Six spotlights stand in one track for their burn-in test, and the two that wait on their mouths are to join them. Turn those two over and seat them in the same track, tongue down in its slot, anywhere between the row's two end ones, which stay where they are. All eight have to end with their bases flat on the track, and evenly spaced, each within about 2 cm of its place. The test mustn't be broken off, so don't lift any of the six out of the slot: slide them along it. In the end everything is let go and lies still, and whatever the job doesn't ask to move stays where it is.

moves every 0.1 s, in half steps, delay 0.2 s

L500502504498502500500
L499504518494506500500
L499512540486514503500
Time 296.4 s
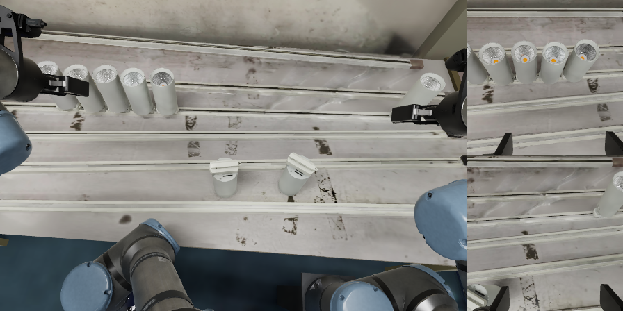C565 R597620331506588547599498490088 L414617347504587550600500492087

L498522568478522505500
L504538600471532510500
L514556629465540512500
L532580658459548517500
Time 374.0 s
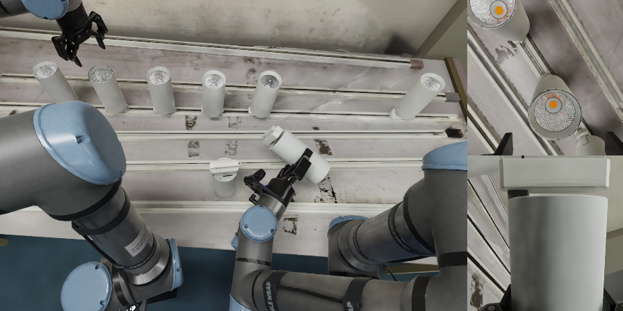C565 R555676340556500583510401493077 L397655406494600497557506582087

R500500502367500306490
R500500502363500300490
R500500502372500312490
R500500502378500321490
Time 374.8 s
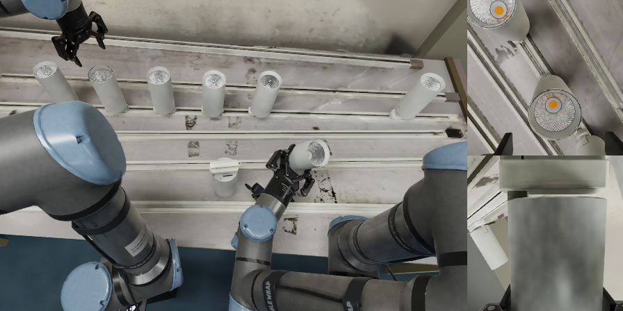C565 R555676340556500583421472554077 L397655406494600497557506582087

R500500500484500475490
R500500502493500488490
R500500502496500494490
hold
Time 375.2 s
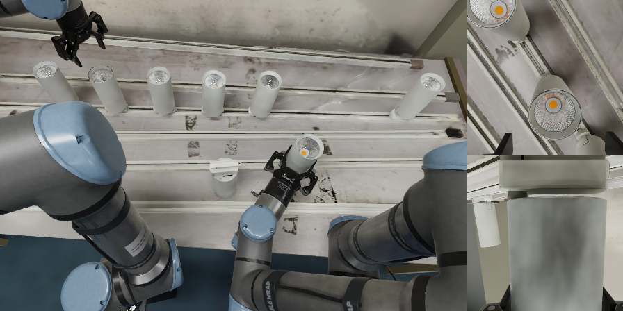C565 R555676340557500583418494556077 L397655406494600497557506582087

hold
hold
hold
hold
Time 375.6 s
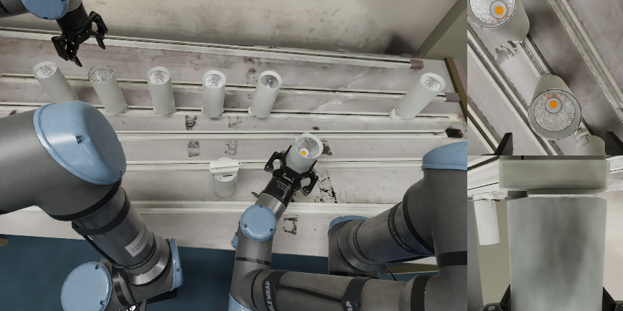C565 R555676340556500583417497556077 L397655406494600497557506582087

hold
R500498504
R499492518500496496490
R498482538499490490490
R498472562497484484490
R499466584493478478490
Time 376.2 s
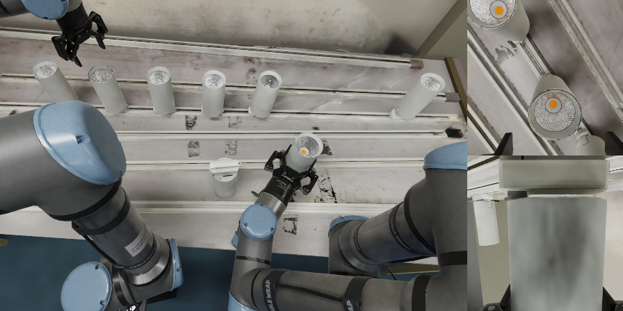C565 R555676341556500583417497556077 L397655406494600497557506582087

R502468600488472475490
R505474612480468471490
R511486616474466472490
R517500613466466474490
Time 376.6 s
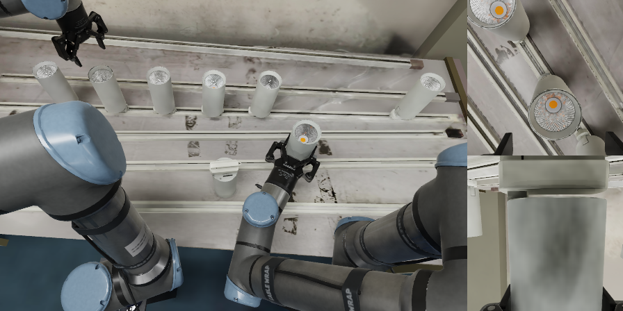C565 R554672350549498587413504549077 L397655406494600497557506582087

R525514603462466476490
R530528588459468483490
R535540572457470487490
R536544554459476491490
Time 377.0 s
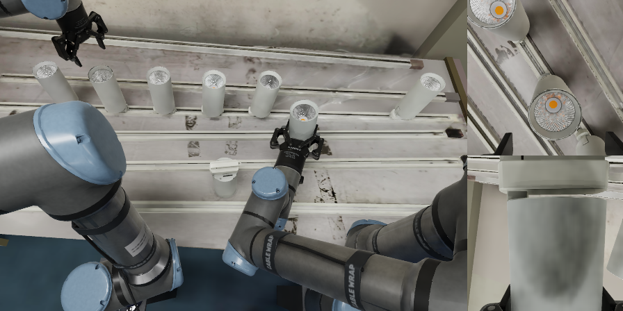C565 R556671365534505594408521533077 L397655406494600497557506582087

R533540538464480494490
R526532524472486498490
R517522513482492499490
R510514507488496501490
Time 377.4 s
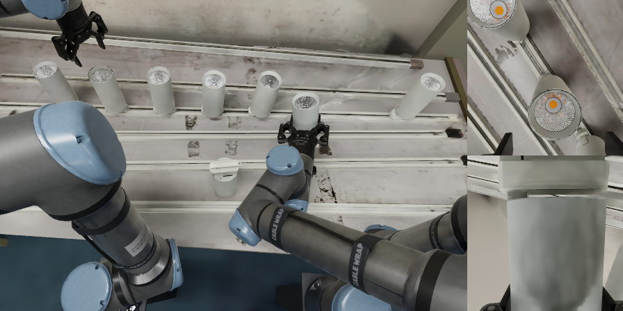C565 R560676371526518595406528520077 L397655406494600497557506582087

R506508502494498500490
R502504500
hold
hold
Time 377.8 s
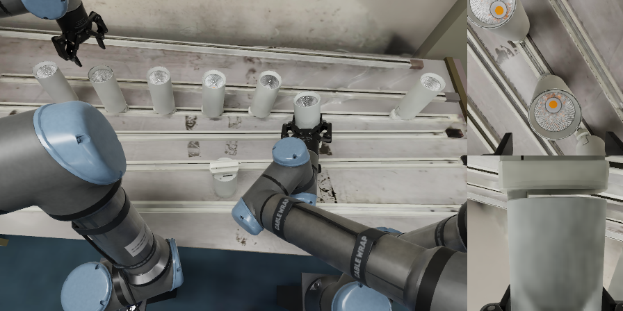C565 R562677373524524594406529516077 L397655406494600497557506582087

hold
R501504508
R500510526496498504490
R502518556493494510490
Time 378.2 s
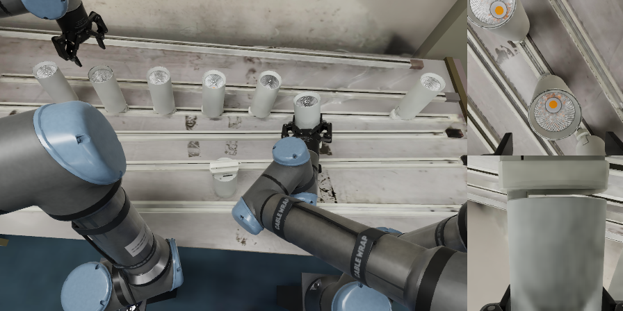C565 R562678373523524594406530516077 L397655406494600497557506582087

R506524588491490517490
R514528617489488521490
R527528639490486525490
R540526648492484525490
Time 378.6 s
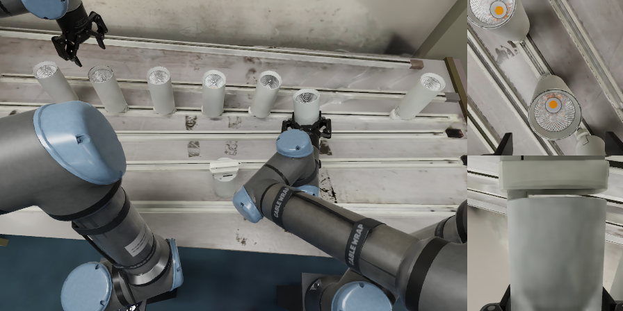C565 R562680380520528594404526512076 L397655406494600497557506582087

R551520643494484524490
R556514627497486522490
R550508597499488516490
R536504566501492512490
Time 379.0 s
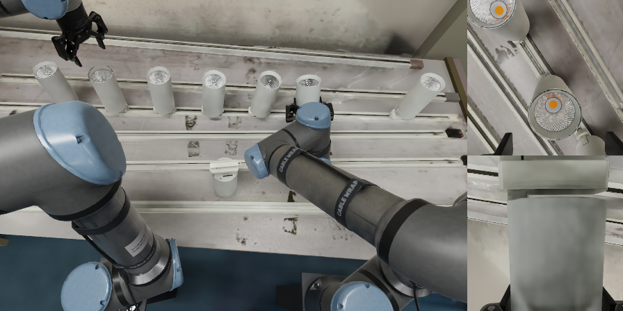C565 R566683395512533594402517506076 L397655406494600497557506582087

R523502539500494506490
R511500521
R507498510
R502498506
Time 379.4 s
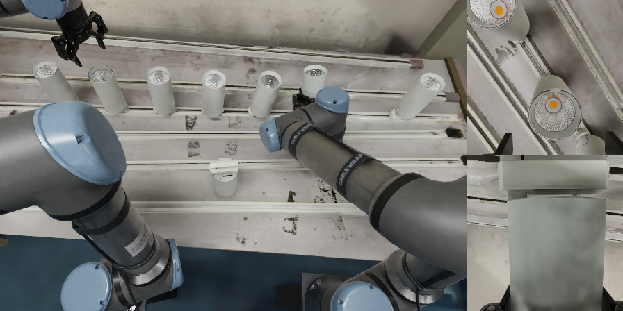C565 R571684404506534594401511502076 L397655406494600497557506582087

hold
hold
hold
hold
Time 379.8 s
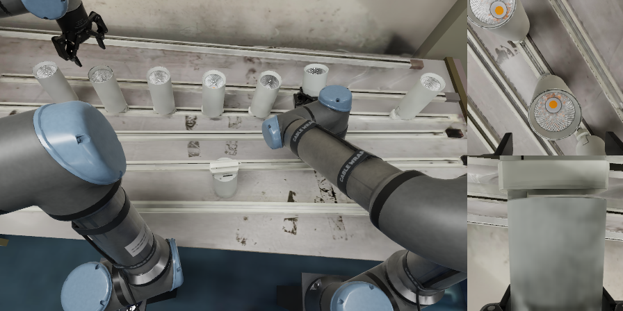C565 R571684405505534594401511502076 L397655406494600497557506582087

hold
R500504504
R501508508
R499510514502502500490
R499508520
R500508524
R500506526
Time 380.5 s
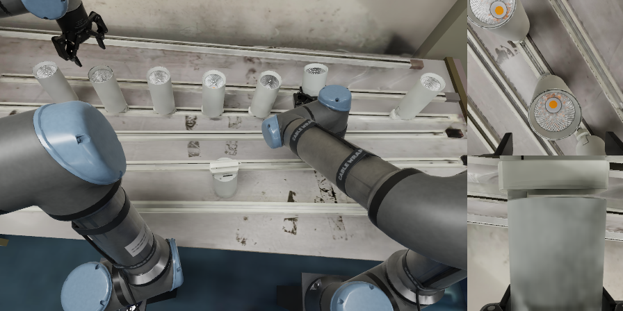C565 R571684406506534594401511502076 L397655406494600497557506582087

R500504526
R500504528
R500504528502500498490
R500504528
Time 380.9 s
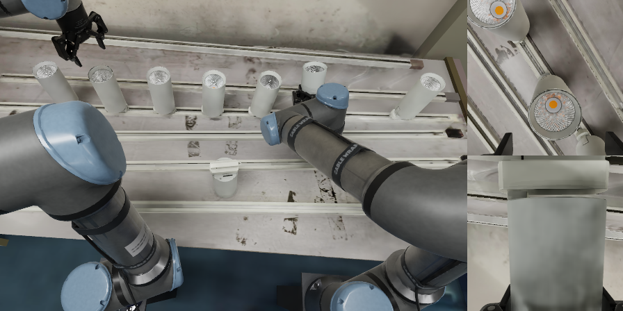C565 R571685409506533594401511503076 L397655406494600497557506582087

R499508522504500498490
R499512518506498500490
R501514512
R501514510
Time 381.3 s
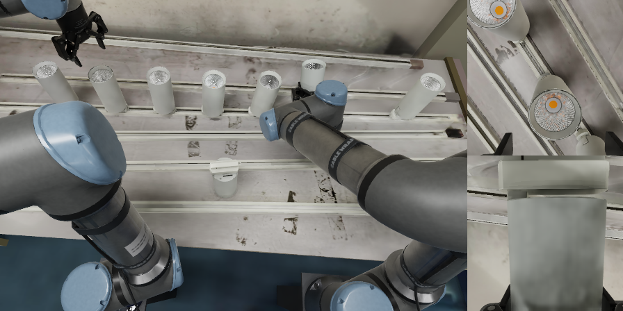C565 R571686412506532594401512503076 L397655406494600497557506582087

R502514504
R500510504
R500508502
R500506502
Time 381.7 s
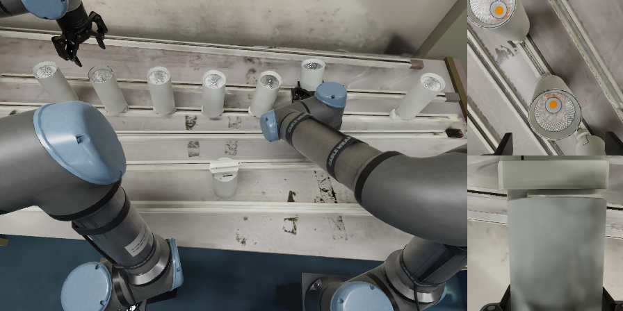C565 R571687414506530595401512502076 L397655406494600497557506582087

R500504504
R500504504502500500490
R500502506
R500502506
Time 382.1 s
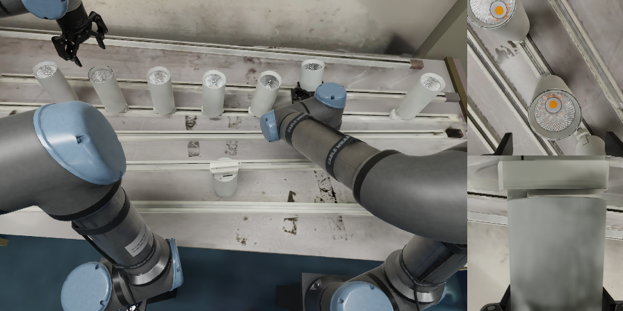C565 R571688414506530595401512502076 L397655406494600497557506582087

R500500496510500499490
R499496488516498499490
R499496482520498499490
R498494476524498498490
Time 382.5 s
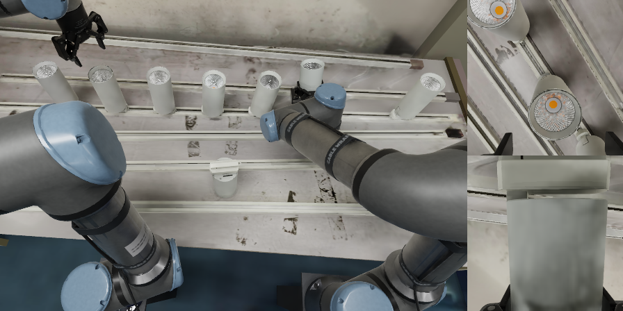C565 R571688415506528596401512502077 L397655406494600497557506582087

R496492472526496498490
R496492472526496498490
R496494476520498499490
R499494478518498501490
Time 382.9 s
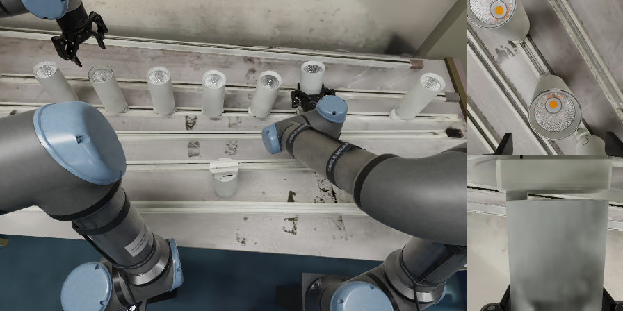C565 R571687412505520598401512502077 L397655406494600497557506582087

R501496480516498503490
R503498480516498505490
R503498482514498505490
R503500482514498505490
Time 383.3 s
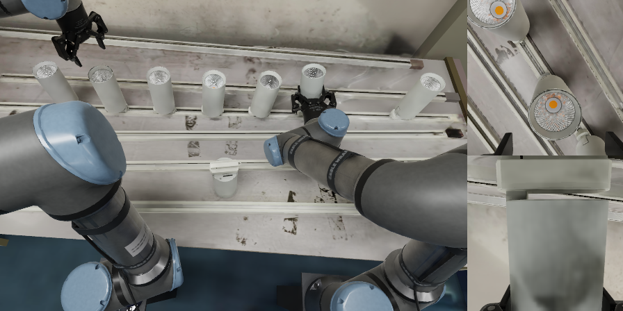C565 R571687409504511599401512503076 L397655406494600497557506582087

R505502484512498505490
R505504484510498505490
R505504486510500505490
R505504488508500503490
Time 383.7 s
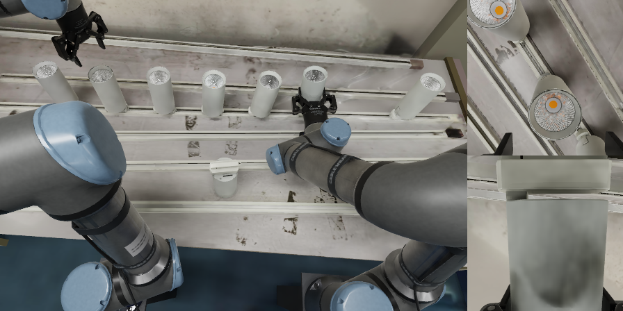C565 R571687408503505600400509502076 L397655406494600497557506582087

R503502488508500503490
R503502490506500504490
R503504492
R504504494502500504490
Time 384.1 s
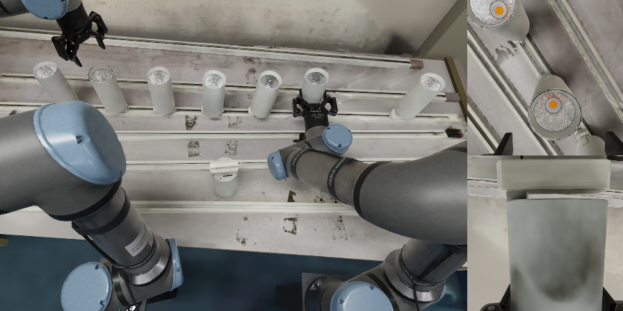C565 R572687406503501600400508503077 L397655406494600497557506582087

R506506496500500506490
R506506498500500506490
R508506497500500506490
R508506497500500506490
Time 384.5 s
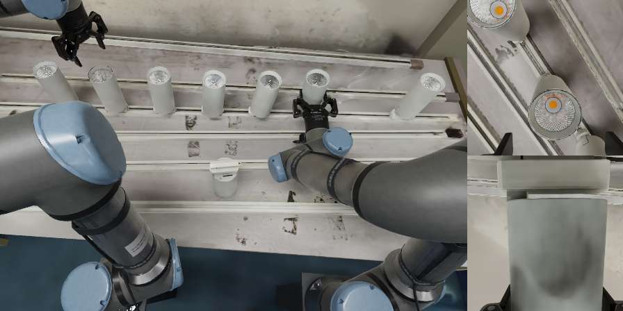C565 R572687406503500600400506503076 L397655406494600497557506582087

R508506497501500508490
R508506497501500508490
R508506497499500508490
R508506497499500508490
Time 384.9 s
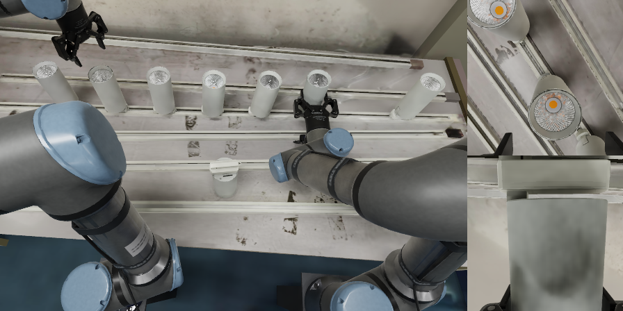C565 R573687406503500600400503503076 L397655406494600497557506582087

R506506498
R504506498
R504504498
R502504498
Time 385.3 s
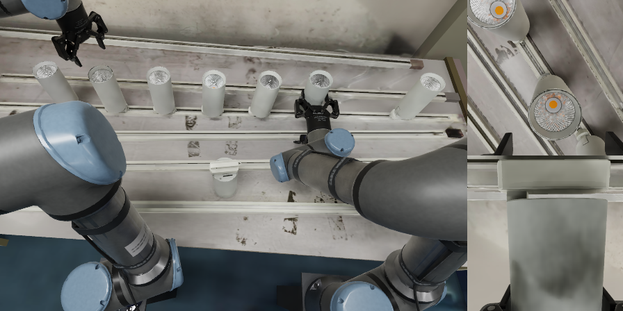C565 R574688406503500600400500503076 L397655406494600497557506582087

R502504498
hold
hold
hold
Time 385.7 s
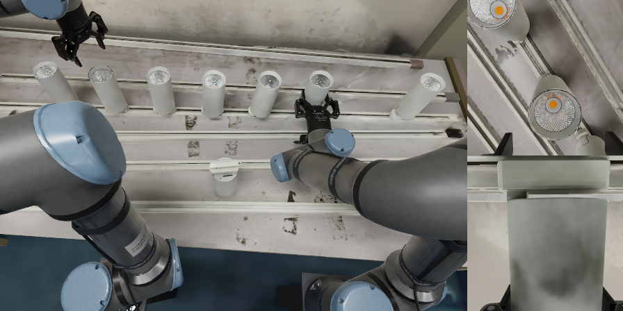C565 R574688406503500600400500503076 L397655406494600497557506582087

hold
R500502498500500498514
R500502498500500498511
R500502498500500498511
R500502498500500498511
R499486486500500500508
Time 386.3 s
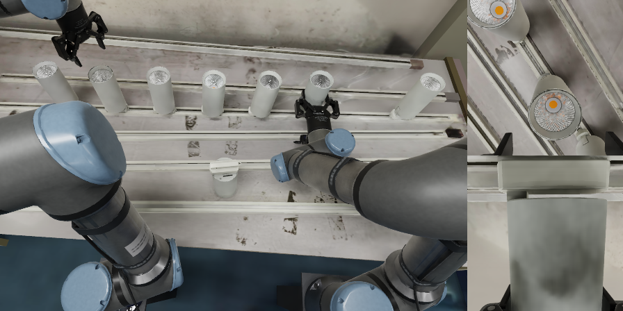C565 R574688405503500600400500503080 L397655406494600497557506582087

R498468476
R497432452
R496400434
R497378422
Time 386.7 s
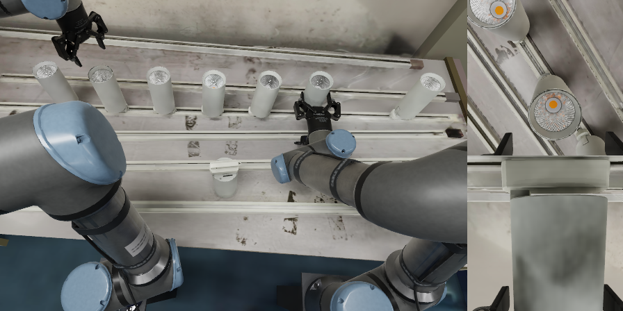C565 R574686404503500600400500503088 L397655406494600497557506582087

R497366416
R497374424
R498386434
R497414450
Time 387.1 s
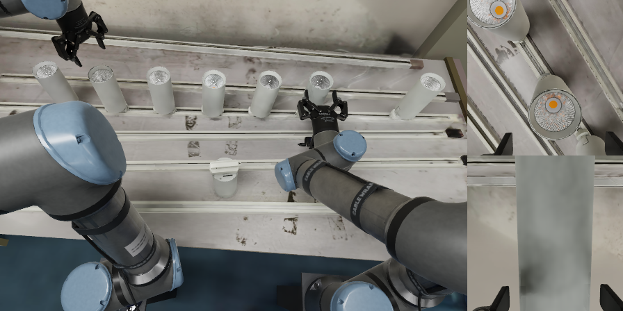C565 R574672395503500600400500503088 L397655406494600497557506582087

R498436464
R498460476501500540500
R499476486503500580500
R499486492503500616500
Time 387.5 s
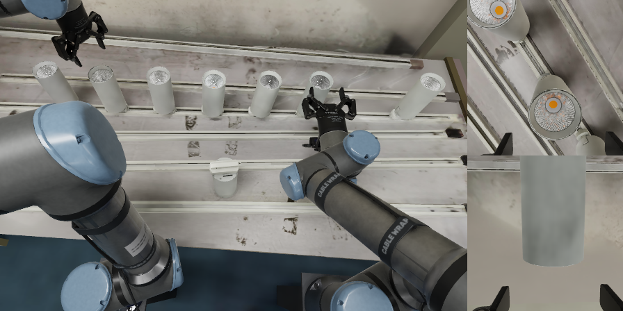C565 R574662389503500600400499503088 L397655406494600497557506582087

R498492496503500642500
R498496498504498656500
R498496498504498662500
R498496500505500664500
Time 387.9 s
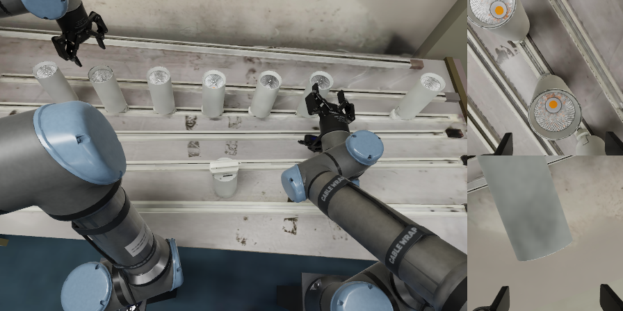C565 R574661388503500600409460503088 L397655406494600497557506582087

R500496500505500666500
R500496500504500650500
R500496500505500634500
R500496500502500596500
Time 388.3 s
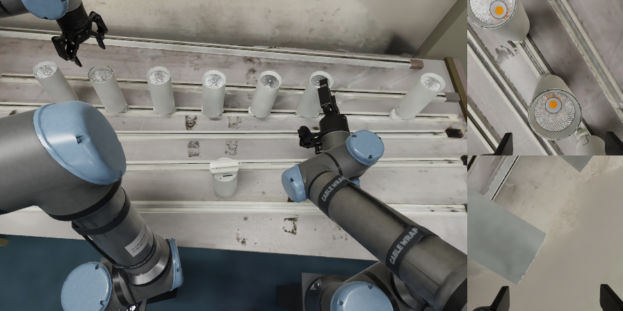C565 R573661388502500600462408501088 L397655406494600497557506582087

R500496500502500562500
R500498500502500534500
R500498500501500518500
R500498500501500508500
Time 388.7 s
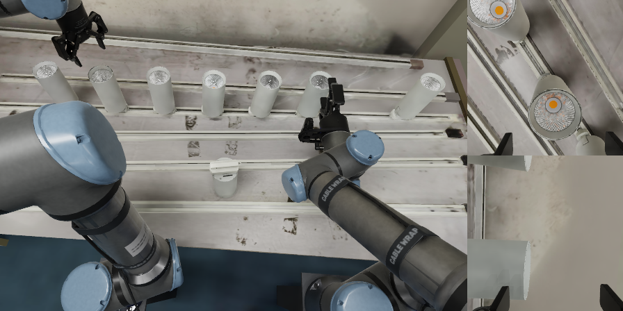C565 R573660388502500600497400500088 L397655406494600497557506582087

hold
hold
hold
hold
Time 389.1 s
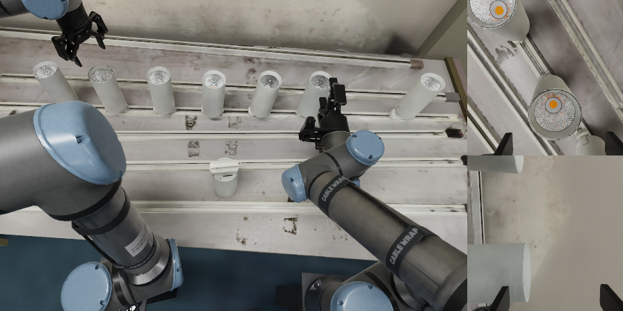C565 R573660388502500600503400500088 L397655406494600497557506582087

R496498498500498500500
R484500495498496506500
R467502488497490512500
R444506478495484522500
R420512465492476533500
R399516450487470541500
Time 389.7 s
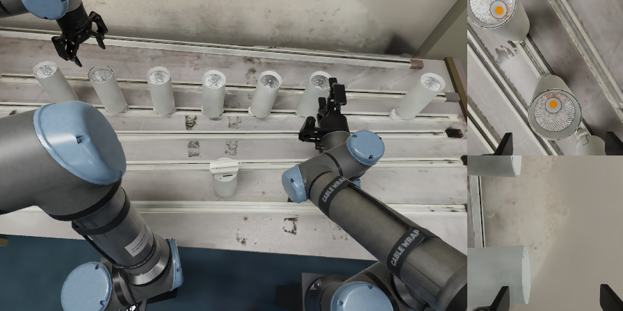C565 R571660387500501600506400501088 L397655406494600497557506582087

R382520437483466549500
R367522422478460558500
R358526409472458564500
R351530395464456568500
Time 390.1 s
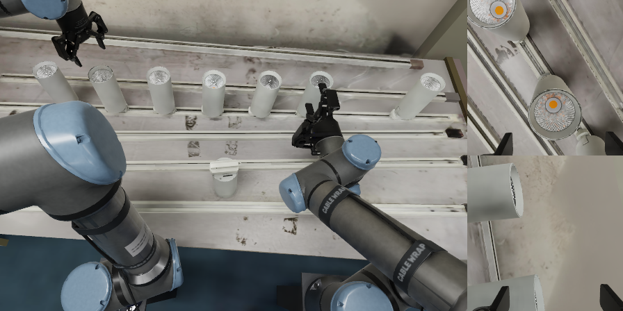C565 R561662382489504599521402506088 L397655406494600497557506582087

R348534382458454571500
R351538369452454571500
R357542359446454572500
R364544350440456570500
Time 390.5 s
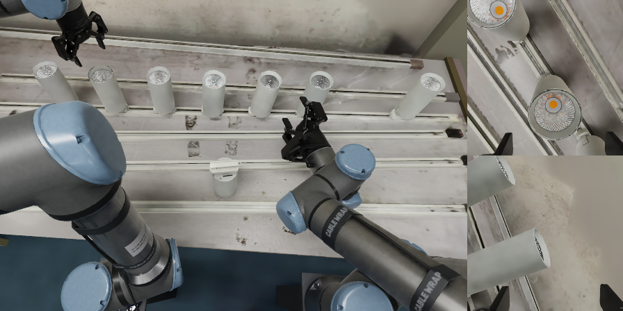C565 R541665369466512593547416528088 L397655406494600497557506582087

R376546346436458566500
R388548343434462560500
R400548344431464555500
R414546347431468549500
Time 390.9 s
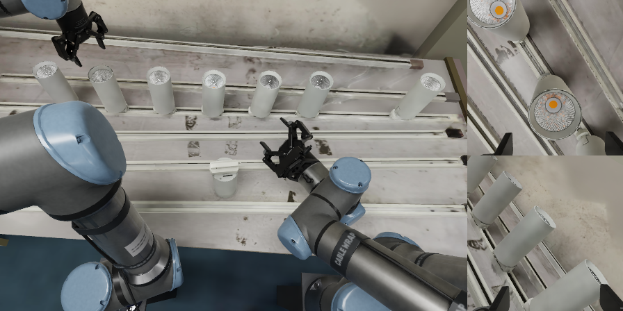C565 R525670351445521581560442555088 L397655406494600497557506582087

R426544354433472542500
R441542366438474538500
R452538379444478532500
R463532396452482525500
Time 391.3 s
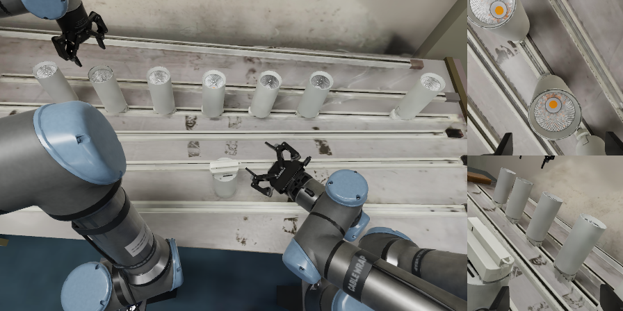C565 R516675335432528568561470573088 L397655406494600497557506582087

R473526416459486519500
R482520439471490512500
R489514461480494507500
R494508476488496503500
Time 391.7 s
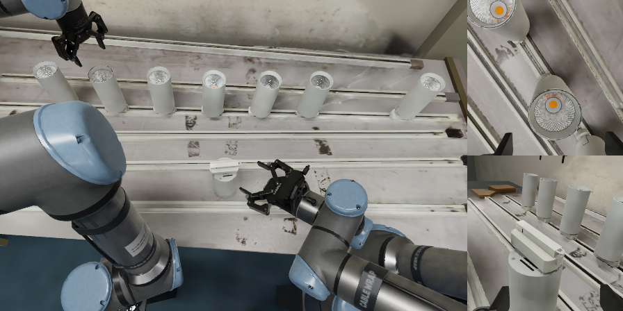C565 R511679322424532556557493582088 L397655406494600497557506582087

R497506486494498502500
R497504492
R498502496
hold
